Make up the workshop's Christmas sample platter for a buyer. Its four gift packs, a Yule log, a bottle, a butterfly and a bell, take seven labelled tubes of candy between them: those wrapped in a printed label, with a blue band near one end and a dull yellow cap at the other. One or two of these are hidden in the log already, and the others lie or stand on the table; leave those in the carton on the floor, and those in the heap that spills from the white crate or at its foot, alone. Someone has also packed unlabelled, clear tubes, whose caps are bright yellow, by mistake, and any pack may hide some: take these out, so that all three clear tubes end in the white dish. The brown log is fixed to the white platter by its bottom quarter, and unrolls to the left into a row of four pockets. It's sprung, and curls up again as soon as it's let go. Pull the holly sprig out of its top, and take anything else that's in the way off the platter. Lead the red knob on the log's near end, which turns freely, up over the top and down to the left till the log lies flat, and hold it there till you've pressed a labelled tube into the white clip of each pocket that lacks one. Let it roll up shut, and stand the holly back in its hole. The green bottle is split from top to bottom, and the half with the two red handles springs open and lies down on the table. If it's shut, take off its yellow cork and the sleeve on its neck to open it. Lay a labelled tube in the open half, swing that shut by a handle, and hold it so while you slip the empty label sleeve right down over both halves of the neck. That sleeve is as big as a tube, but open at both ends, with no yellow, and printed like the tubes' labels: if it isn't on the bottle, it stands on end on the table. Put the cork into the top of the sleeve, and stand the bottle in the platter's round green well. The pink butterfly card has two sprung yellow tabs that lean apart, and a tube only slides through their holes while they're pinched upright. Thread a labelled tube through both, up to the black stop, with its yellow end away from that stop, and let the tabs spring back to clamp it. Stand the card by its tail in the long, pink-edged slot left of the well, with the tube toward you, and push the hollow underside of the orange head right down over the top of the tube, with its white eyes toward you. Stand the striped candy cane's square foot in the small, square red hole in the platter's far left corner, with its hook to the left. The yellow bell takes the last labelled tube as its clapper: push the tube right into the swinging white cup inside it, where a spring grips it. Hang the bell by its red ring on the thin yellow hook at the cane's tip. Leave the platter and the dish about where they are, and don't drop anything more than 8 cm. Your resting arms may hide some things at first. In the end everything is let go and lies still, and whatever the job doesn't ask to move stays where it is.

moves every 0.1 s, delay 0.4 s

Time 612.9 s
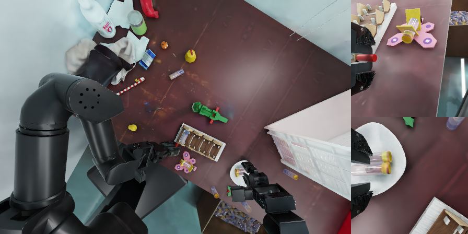C593 R584686176502600500486500599032e568602095 L501689203562578495427560534013e442586260

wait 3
R500489500
R500478500
R501471502
R501470502
R503467500
R506464497501500498500
R524471480502499496500
R539480463502498495500
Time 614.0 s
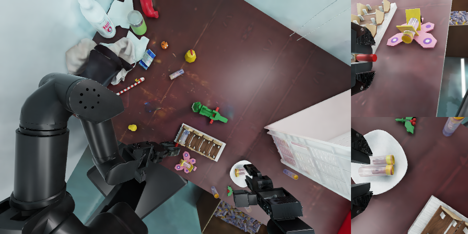C593 R584678176501600499486501599032e568599093 L501689203562578495427560534013e442586260

R550494452501499495500
R551502452501498495500
R552508449501499495500
R552510449501500496500
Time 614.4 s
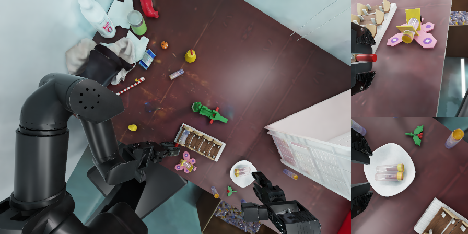C593 R590666170505600500484500599032e568595088 L501689203562578495427560534013e442586260

R550514449500499496507
R550516449501499496507
R545523452501500496506
R542529456500500496500
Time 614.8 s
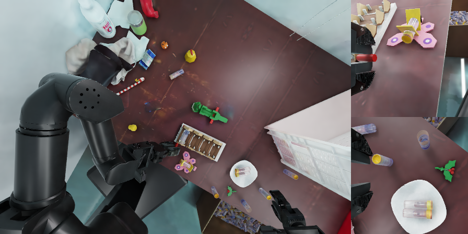C593 R611667151512599502481500598032e566593078 L501689203562578495427560534013e442586260

R524531473e501513508
R510529487e500514506
R501517499
R500506499
